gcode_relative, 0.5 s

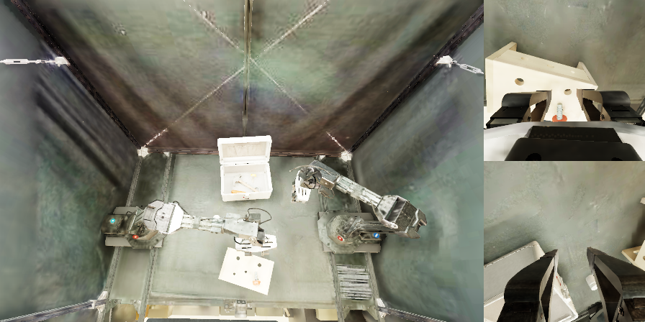R 116 -224 181, -28 16 -95, -93 19 31, 32. L -119 -57 186, -22 -10 -97, 7 -99 9, 34. Camera -175 8 1137, 44 0 -90, 2 -100 1

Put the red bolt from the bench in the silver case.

T1 G91 G1 X0.0 Y0.0 Z0.0 A0.0 B0.0 C0.0 S32.7
T2 G91 G1 X-20.5 Y-0.2 Z0.4 A-0.2 B2.2 C0.1 S35.7
